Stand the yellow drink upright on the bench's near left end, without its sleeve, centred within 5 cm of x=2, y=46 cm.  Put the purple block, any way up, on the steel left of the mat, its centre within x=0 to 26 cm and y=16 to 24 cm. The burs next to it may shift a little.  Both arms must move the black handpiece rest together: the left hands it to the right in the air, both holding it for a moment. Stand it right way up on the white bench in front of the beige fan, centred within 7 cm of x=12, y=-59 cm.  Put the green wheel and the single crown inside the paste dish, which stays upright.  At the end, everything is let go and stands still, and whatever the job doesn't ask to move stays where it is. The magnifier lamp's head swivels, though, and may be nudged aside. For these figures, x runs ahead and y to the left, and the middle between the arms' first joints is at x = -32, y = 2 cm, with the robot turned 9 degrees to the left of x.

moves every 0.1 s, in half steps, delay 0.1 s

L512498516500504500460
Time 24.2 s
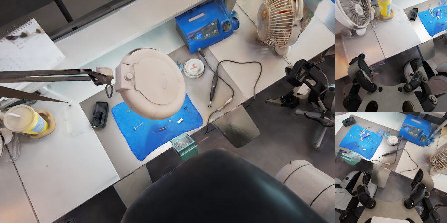C573 R583675323434559547557499582121e628677225 L395675204487561578599498517121e463673122

L524494531500510500460
L538488555502516501460e480468478
L546486569502520501460e472458473
L567492582497526501460
L575486596500530500460
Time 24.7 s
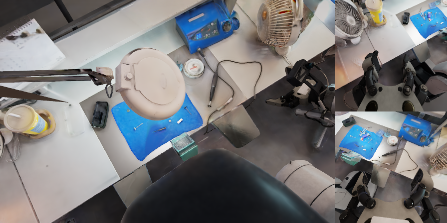C573 R583675323434559547557499582121e628677225 L404672218498560580600499504047e455668121

L584480613502534501460e411464508
L588478622504536502467e389454519
L599480619502538501483
L600478612502536501500
L605478604504532502500
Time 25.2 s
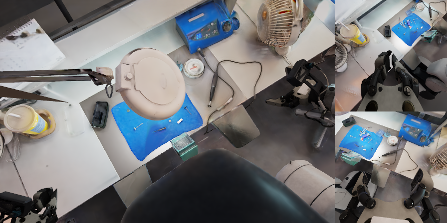C573 R583675323434559547557499582121e628677225 L427666248522557579597499474000e431654127

L607480596504528502500
L616482584502526501500
L619484575502522501500
L616488564502520501500
L611496555501518503500
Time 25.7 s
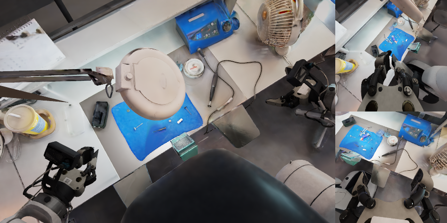C573 R583675323434559547557499582121e628677225 L455658271538550577590499456000e409619148

L597500547498514504500
L586498543499512502500
L564498542502508501500
L552500538
L542502539
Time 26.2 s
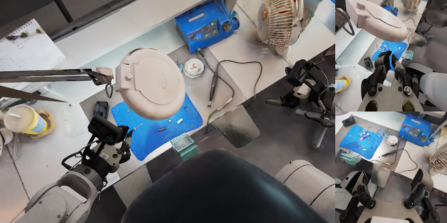C573 R583675323434559547557499582121e628677225 L475656283544550575586501449000e410591174

L541502541500504500500
L535504544
L532504545
L534504546
L534504546
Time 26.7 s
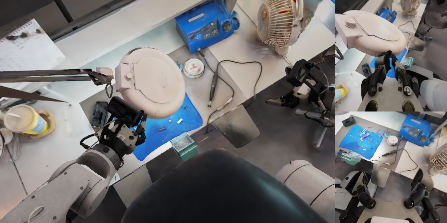C573 R583675323434559547557499582121e628677225 L485656295545550574585501448000e414587192

L530504549
L530504549
L529504548
L527504547
L518502546
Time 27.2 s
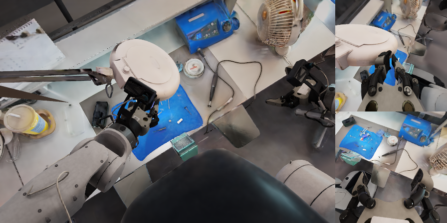C573 R583675323434559547557499582121e628677225 L492657306545550574585501447000e419587205

L510502544
L505502541
L501502539
L500502525
L498502508
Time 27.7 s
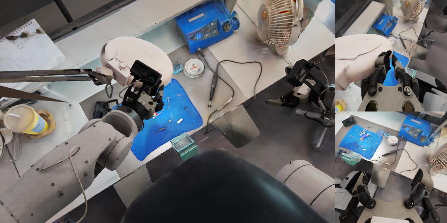C573 R583675323434559547557499582121e628677225 L493657315545550574585501447000e422589212

hold
hold
R483510498499498497460 L487504479498500499540
R466522495496496495460 L474506456498500499540
R441534490494494494460e517476494 L458506431500498500540
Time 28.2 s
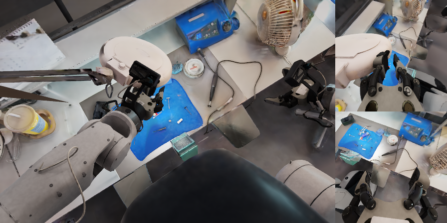C573 R580677323435561546557499582090e628677226 L492658311546550573585500447028e419589206

R429542488493492492460e524468497 L448506421500498500540
R409562479489488487460 L438508404500498500530
R393568480490488485460 L431510393500498500516
R378570476490484485474e524480564 L413522404497494501500
R372570475490484485487e529472592 L399530419496492500500
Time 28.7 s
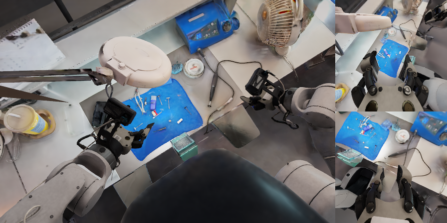C573 R557692320439570537552499585025e632673235 L475661288544551574586501449071e409595181

R372574471489484483500 L386536433496490500500
R372572471489484483500 L382538440495486502500
R375572470491488479500 L382542444495484502500
R379572470491492475500 L384542450495484502500
R386568471491496475500e392550634 L381544455493480501500
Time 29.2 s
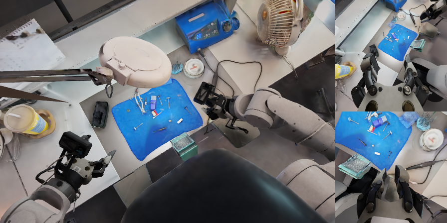C573 R527711313449582525546502589022e628669265 L445672271535557575590501457071e407615151

R380568473489502474500e353594602 L382546458493478501500
R376554468489502478500e346588580 L391546462496476500500
R385534469492500486500e363558562 L398544466496476500500
R422518480495500493500 L418538471493480501500e523538474
R452516487497502494500 L430534478493484501500e513514484
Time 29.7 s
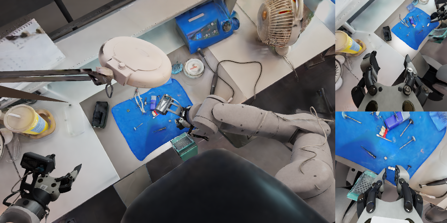C573 R506724307466592519549500587022e605680284 L418684261519562576597500475071e414638136

R476508494 L451526482495490502500
R490502497e495476529 L464520487497492501500
Re505472528 L483510493
R505500507 L495504497
hold
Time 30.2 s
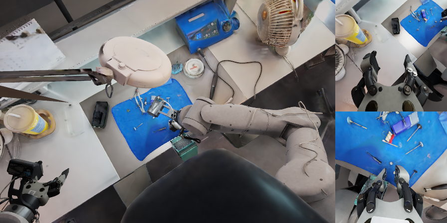C573 R503725306467593518549500587022e600680288 L410688259514564575598500481071e415640134

hold
hold
hold
R494512503
R489524508
R487526507
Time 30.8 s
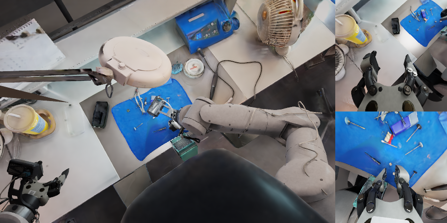C573 R502727307467593519549500587022e599680288 L410688259514564575598500481071e415641134

R488524505e493488517
R490520501e496482520
R496514507
R496512507
R495514504
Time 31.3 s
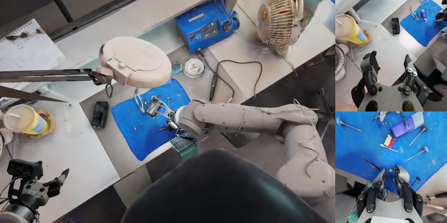C573 R500732308467593519550500587022e598678290 L410688259514564575598500481071e415641134

R497508501e497492510
Re499490511
hold
hold
hold
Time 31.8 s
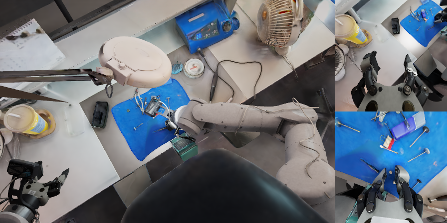C573 R499733308467593519549500587021e598678291 L410688259514564575598500481071e415641134

R500500500500500500479
R500500500500500500479
R498500499500500500490
R500500500500500500493
R500500500500500500493
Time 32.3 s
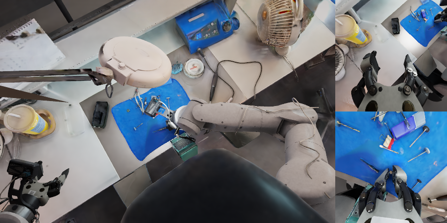C573 R499733308467593519549500587008e598677291 L410688259514564575598500481071e415641134

R498500499500500500493
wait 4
R507484499
R513466498
R521458516500502500493
R526460535
R533476568500506500493e526460519
R536488588501510498493e524460518
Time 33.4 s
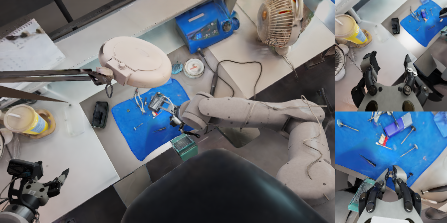C573 R504726313467593517550502586008e601673293 L410688259514564575598500481071e415641134

R548494620504514497493
R550496628501514498493
R556496638501516498493
R555494636501516498493
R551494624501514498493
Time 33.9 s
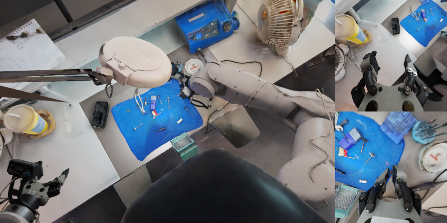C573 R517726344472594521560500580008e604666296 L410688259514564575598500481071e415641134

R541492612500512500493
R531496588500510500493
R524498573500508500493
R510512551
R501524539500504500493
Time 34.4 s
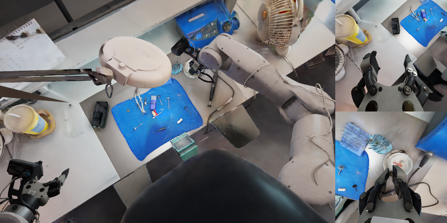C573 R525726365474594523565500576008e600665299 L410688259514564575598500481071e415641134

R493530521
R490530510
R493518505
R499506502
hold
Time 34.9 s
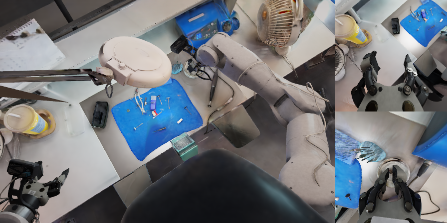C573 R523732368475594522566500575008e596666300 L410688259514564575598500481071e415641134

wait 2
R500498500500500500521
R500496500500500500521
R505482496500500500516
R509466491
R499460477503506504500
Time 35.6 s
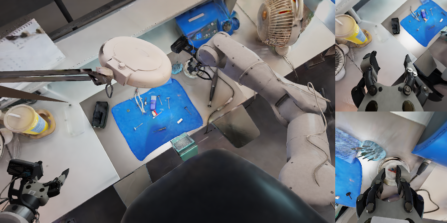C573 R524729367475594522566500575028e598666299 L410688259514564575598500481071e415641134

R488464464505512507500
R470482438509516509500
R458496422512522511500
R443504400516526513500
R437504390519532515500
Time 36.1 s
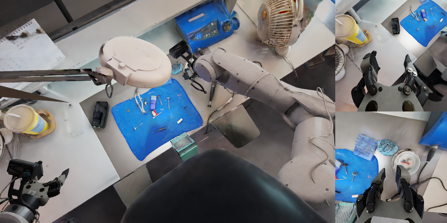C573 R517723353473588539581499559028e602670294 L410688259514564575598500481071e415641134

R424506381517532514500
R416506378517532511500
R403504394513532509500e369656377
R391506399508544511500e302680279
R388510409503546511500e258648227
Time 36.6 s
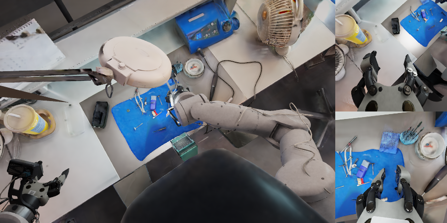C573 R499721335477577560592496539028e586686279 L410688259514564575598500481071e415641134

R397518414494552506500e261590254
R423530421485546503500e301536306
R433526431485532503500e351500365
R454516454486512504500
R488504489
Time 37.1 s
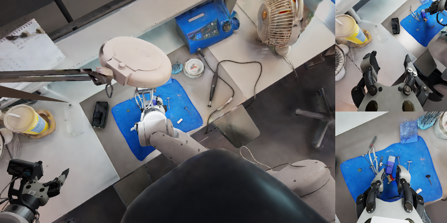C573 R483724323492577563599500514028e554700247 L410688259514564575598500481071e415641134

hold
hold
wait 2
R500512504
R502524508500498500500
R504526509e492500468
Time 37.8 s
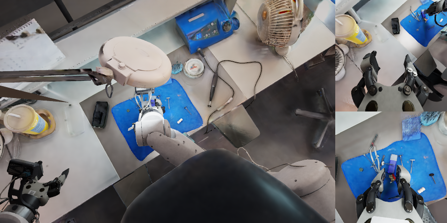C573 R482726323491578562599500514028e551699245 L410688259514564575598500481071e415641134

R504524509e483496456
R498526499
R498524499
R502514501
R500506500e494498485
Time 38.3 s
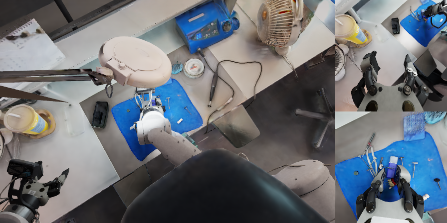C573 R483730325491578562599500514028e550699241 L410688259514564575598500481071e415641134

Re494498485
R499502497
hold
hold
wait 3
R500500500500500500472
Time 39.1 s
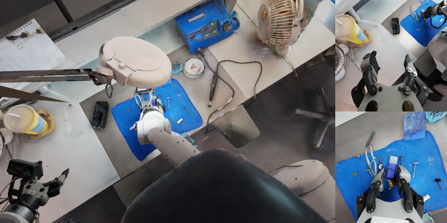C573 R483731325492578562599500514028e549699240 L410688259514564575598500481071e415641134

R500500500500500500472
R500500500500500500479
R500500500500500500479
R500500500500500500479
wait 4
R502484496500496500490
R506468494500492500490
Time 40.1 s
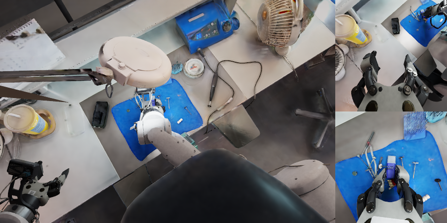C573 R483730325491578562599499515022e550699239 L410688259514564575598500481071e415641134

R500462479501484503490
R493468462501478503490e518506476
R475480438500466500490e524506472
R459486425500456500490
R435496419500448500490
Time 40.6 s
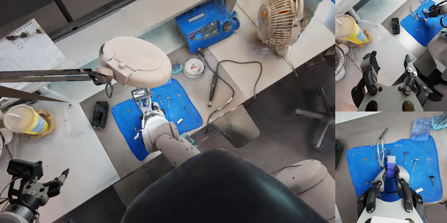C573 R478723314475578558592500540022e553700237 L410688259514564575598500481071e415641134

R420502422500444500490
R410506423500442500490
R407508424501442498490
R415506430501448498490
R422506439500454500490
